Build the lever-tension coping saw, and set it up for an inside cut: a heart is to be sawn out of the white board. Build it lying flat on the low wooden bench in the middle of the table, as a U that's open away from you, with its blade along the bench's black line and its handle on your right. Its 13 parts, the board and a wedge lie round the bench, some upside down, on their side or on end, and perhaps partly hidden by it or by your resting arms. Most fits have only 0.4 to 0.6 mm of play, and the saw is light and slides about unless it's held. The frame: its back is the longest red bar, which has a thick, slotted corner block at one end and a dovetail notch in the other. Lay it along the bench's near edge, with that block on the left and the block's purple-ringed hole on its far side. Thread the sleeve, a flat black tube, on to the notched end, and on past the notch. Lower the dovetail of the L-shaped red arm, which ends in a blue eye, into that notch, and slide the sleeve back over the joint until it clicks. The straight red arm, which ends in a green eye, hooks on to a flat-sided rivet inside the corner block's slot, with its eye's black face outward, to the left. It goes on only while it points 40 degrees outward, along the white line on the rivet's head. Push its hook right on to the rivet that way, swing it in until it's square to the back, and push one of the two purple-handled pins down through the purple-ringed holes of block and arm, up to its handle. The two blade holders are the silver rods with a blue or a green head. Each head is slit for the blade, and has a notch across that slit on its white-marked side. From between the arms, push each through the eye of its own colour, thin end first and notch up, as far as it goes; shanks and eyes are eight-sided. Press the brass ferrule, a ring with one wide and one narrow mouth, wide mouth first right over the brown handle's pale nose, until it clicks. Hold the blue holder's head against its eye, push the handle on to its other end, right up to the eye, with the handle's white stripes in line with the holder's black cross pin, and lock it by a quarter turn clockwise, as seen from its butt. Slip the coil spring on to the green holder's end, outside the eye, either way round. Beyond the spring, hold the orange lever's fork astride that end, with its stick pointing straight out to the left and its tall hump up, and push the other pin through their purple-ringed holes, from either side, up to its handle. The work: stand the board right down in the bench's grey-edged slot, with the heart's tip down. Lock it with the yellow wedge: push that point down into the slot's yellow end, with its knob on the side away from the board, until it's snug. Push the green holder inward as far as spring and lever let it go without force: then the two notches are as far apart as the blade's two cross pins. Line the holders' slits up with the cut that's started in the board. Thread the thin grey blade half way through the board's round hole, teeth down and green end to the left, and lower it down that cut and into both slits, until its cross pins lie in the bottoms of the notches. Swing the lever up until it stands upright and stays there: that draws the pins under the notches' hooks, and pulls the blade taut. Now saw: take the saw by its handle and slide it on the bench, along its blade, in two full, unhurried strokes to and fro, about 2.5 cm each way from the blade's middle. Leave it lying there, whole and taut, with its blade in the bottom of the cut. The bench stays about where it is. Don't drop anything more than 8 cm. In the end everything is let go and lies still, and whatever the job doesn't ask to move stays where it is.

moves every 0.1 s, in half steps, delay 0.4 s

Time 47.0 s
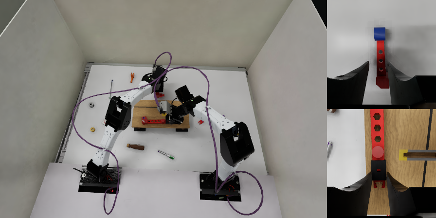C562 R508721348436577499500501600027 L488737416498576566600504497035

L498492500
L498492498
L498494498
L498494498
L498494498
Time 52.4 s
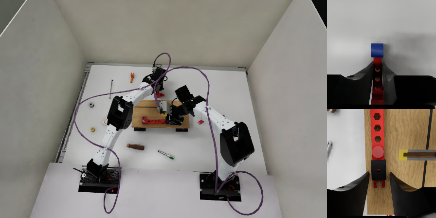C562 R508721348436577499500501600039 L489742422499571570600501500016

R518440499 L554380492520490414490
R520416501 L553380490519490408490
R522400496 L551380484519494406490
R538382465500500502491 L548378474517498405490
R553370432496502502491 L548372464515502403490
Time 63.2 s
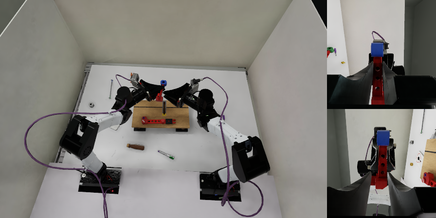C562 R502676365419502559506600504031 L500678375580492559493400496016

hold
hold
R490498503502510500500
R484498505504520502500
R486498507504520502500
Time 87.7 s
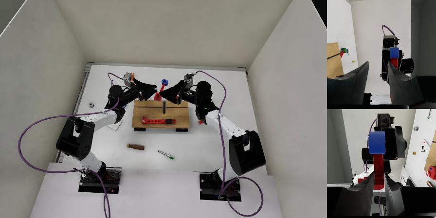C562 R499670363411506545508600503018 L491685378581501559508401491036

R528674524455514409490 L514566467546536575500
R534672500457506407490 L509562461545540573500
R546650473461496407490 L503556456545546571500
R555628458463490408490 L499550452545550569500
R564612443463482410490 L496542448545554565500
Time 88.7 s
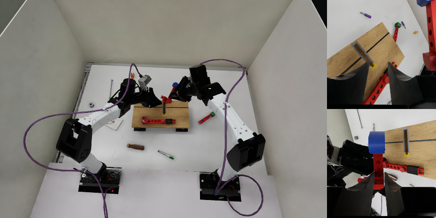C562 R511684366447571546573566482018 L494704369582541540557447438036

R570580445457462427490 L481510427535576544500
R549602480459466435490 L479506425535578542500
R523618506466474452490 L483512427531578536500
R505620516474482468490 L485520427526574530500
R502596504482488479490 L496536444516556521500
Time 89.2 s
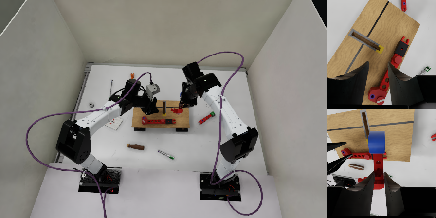C562 R523691356477593528596527488018 L491709361577559524543480412036

R502574498489492487490 L505544460509538513500
R505560490489492489490 L508536473503524508500
R505548486489494489490 L506534475496516506500
R507538483489494489490 L505526482494510504500
R507536481487494489490 L505524484494508504500
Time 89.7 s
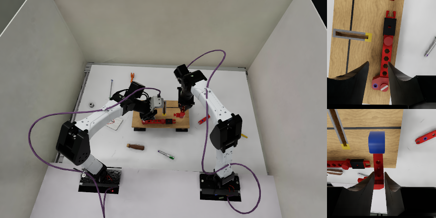C562 R525706360493599515600507496018 L489712353571569509510503400036

R508536477487494489490 L505524482492508505500
R508536477485494489490 L505524482492508505500
R509534479487494489490 L503524482492508505500
R505524486489496493490 L501520486492506505500
R505516488492498495490 L497512488494504502500
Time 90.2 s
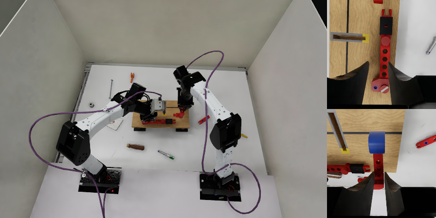C562 R525709361494599516600507497018 L489713352571570507504506400036

R505506490494500496490 L497504490
R505500492 L499500492
R504498494 L500498494
R502498496 L500498496
hold
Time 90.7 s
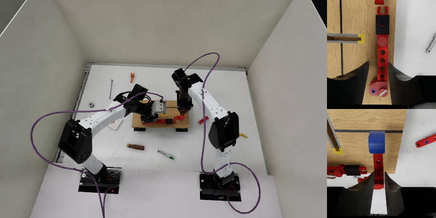C562 R525713359497599511600503499018 L490716350570572504501504400036

hold
hold
hold
hold
R494502502500498500490 L504508500
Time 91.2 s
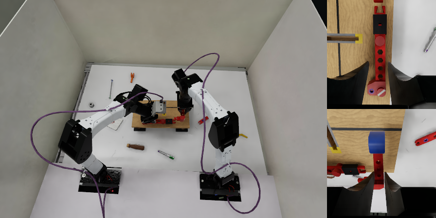C562 R525713358498599510600502499018 L489717349570572502501502400036

R490504503500498498490 L510520497498498498500
R490508503 L514528497
R492506503 L516528505
R494500506 L517518511502494498500
R498500506 L515516515502494498500
R498502506 L513514517502494498500
R498506506 L509512515502494498500
R500510504 L507510516502494498500
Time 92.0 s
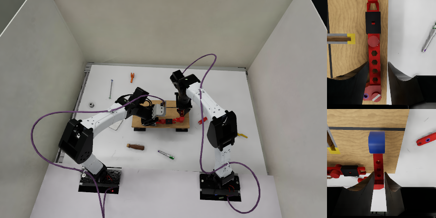C562 R524715358499600508600501501018 L490721347569572500499501400036

R498514504 L507506514502494498500
R498514506 L507502516502494498500
R497512508 L505502514
R497512510 L505504514
R497510510 L505504512502496500474
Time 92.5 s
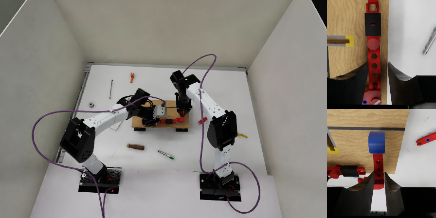C562 R525716357500600507600500501018 L491722347570572500500500400036

R497506510 L503504510502498500474
R497502510 L500502506502498502482
R497502508 L498502504502498502489
R498500506 L498502504502498502489
R498498504 L498502504502498502489
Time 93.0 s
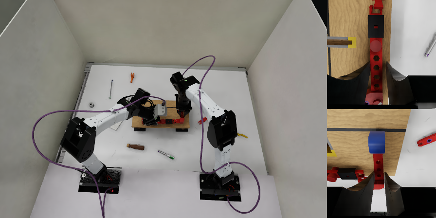C562 R525718357500600507600500501018 L492723348571571501501501400022

R500496502 L498504504
R500494502 L498506504
R500494500 L498504502
R500494500 L498506502
R500494500 L496506502
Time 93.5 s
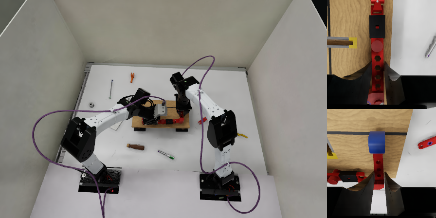C562 R524719358499600508600501501018 L492723348571571502502501400022

R500494500 L496504502
R500494500 L496504500
R500494500 L496504500
R500494500 L496506500
R500494500 L496504500
R500494500 L498504500
R500494500 L496504500
R500494500 L496504500
R500494500 L498504500
R500494500 L498504500
R502498502500498502490 L498504500
R502500506 L498504500
R500502506 L498504500
R500502506 L498504500
R500502506 L498504500
R500502506 L498504500
R500502506 L498504500
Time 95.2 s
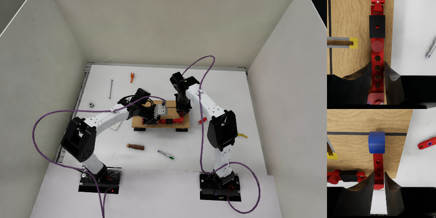C562 R524719358499600509600501501018 L492723349571571502502501400022

R500502506 L498504500
R500502504 L498504500
R498502504 L498504500
R496502502 L498504500
R496502502 L498504500
R498504500 L498504500
R498506500 L498504500
R498506500 L498504500
R502508500 L498504500
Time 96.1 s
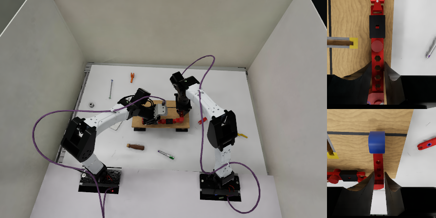C562 R524718359499600509600501502018 L492723349571571502502501400022

R504510502 L498504500
R504512502 L498504500
R504514504 L498504500
R504516502 L498504500
R504518502 L498504500
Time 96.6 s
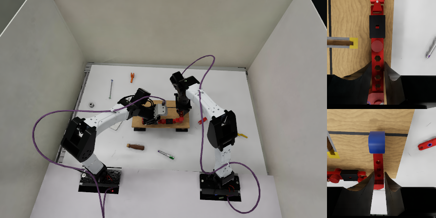C562 R524718358498600509600502502018 L492723349571571502502501400022

R504518502 L498504500
R504518502 L498504500
R506518500 L498504500
R508518497 L498504500
R508518495 L498504500
R508518493 L498504500
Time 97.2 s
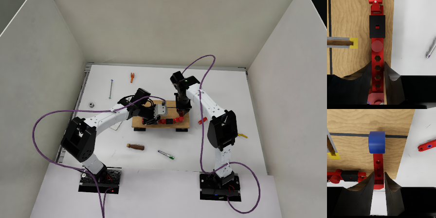C562 R524718359498599510600502502018 L492723349571571502502501400022

R503518492 L498504500
R501518490 L498504500
R501518492 L498504500
R500518494 L498504500
R502518496 L498504500
R502518498 L498504500
R504516498 L498504498
R506516498 L498504498
R508518495 L498504498
R508518493 L498504500
R505518492 L498504498
R503518490 L498504500
R501518492 L498504500
R501518492 L498504498
R502518494 L498504498
R502518494 L498504498
R502518494 L498504500
R504518494 L498504498
R504520494 L498504498
R504524494 L498504500
R504522494 L498504498
R502516496 L498504498
R500510500 L498504498
R500508500 L498504498
R500508500 L498504498
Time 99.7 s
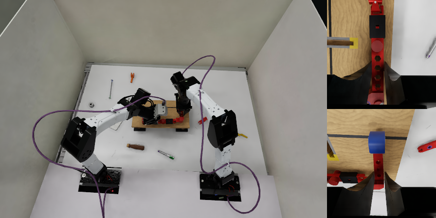C562 R525720359498600509600502502018 L492723349571571502502501400022

R500508500 L498504498
R500508500 L498504498
R500508500 L498504498
R500504500 L498504498
L498504498
L498504498
L498504498
L498504498
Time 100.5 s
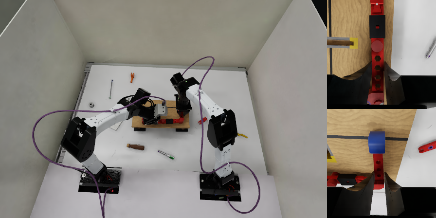C562 R525721359498600508600502502018 L492723349571571502502501400022

L498504498
L498504498
R500500500 L498504498
R500502500 L498504498
R502506500 L498504500
R504512500500500498490 L498504498
R502510498 L498504498
R502510498 L498504498
R502508498 L498504498
R504508500 L498504498
R504508500 L498504498
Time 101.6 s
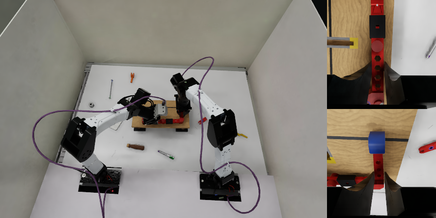C562 R525722359498600508600502502018 L492723349571571502502501400022

R504508500 L498504498
R504508500 L498504498
R504508500 L498504498
R504508500 L498504498
R502508500 L498504498
R502508500 L498504498
R504508500 L498504498
R504508500 L498504498
R504508500 L498504498
R502508498 L498504498
R500504500 L498502500
R500500502500500500490 L500500500
R500500502500500500514 L500500500500500500514
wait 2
R500496502500500500490 L504490498500502496489
R500496500500500500489 L504490498500502496488
R500496500500500500491 L504490498500502498491
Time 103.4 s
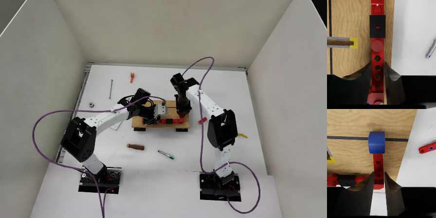C562 R525722359498600509600502502024 L492723349570571503503501400028

R500496500 L504490498
R500496500 L504490498
R500496500 L504490498
R500496500500500500512 L504490498500502498513
R500496500500500500512 L504492498500502498513
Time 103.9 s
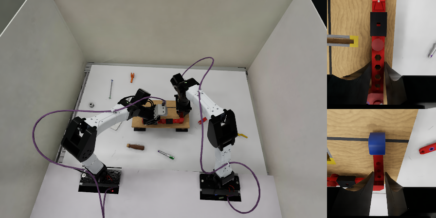C562 R525722359498600509600502502020 L492724349570572504503502400023

R500496500500500500509 L504492498500502498510
L504492498
R500496500 L504492498
R500496502 L504492498
R500482502 L498478498
R498470500 L492466499
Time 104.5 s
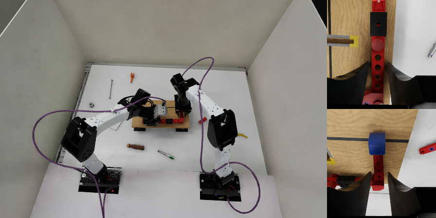C562 R525722359498600509600502502031 L492724349570572504503502400036

R500454498 L484448499
R502446494 L478436500
R503434488496496500500 L476424502501500488500
R503426484496494502500 L474420504501498480500
R495444480495474512509 L482454503501496462500
R486468473494454525509 L496486498502498446500
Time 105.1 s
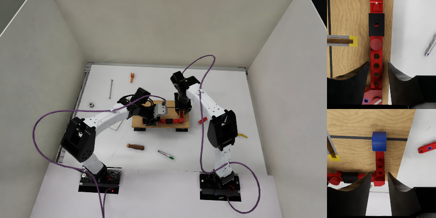C562 R524717360497599511600503502031 L491720348569572502502501400036

R478486470496436532507 L512524495503500454500
R474488472503428540500 L524542500502500468500
R472482478511426547500 L529518514505500480500
R465472486522424553500 L523508516505498486500
R459470493530424556500 L513508507501498492500
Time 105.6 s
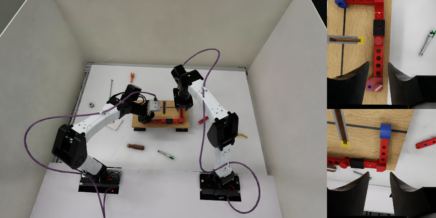C562 R523708359491599510599508512040 L488713348580561503503501400036

R458472495534424556500 L506512502
R456480497538424555500 L502516496
R456484499542426557500 L502518494494500498500
R456488499548426557500 L500516494494500498500
R458486497552428558500 L500510498
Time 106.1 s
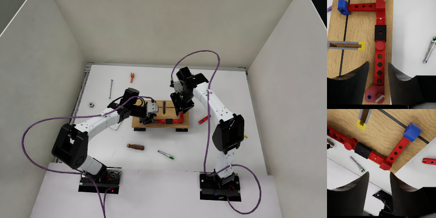C562 R520708354467594503583528548040 L491715349585552505503504400036

R456482497556430558500 L500506500
R456480497560432560500
R458478495562434560500
R459478491564436560500
R457484489564442558500
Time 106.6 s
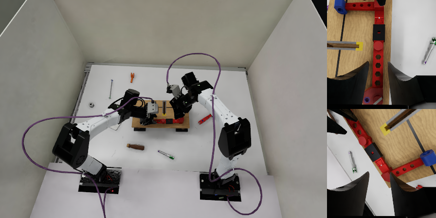C562 R516711352443582500549535580040 L491717349586551504503502400036

R455490487562446556500
R455500491549460545500
R456508499537472535500
R464498505526482526500
R472488502520486521500
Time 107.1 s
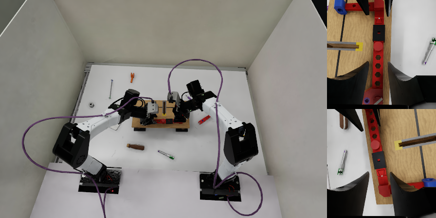C562 R512715348422563497510517598040 L491717349586551504503502400036

R478484498513488517500
R481488491509490515500
R483490487505490514500
R483490485505490514500
R487490485503490512500
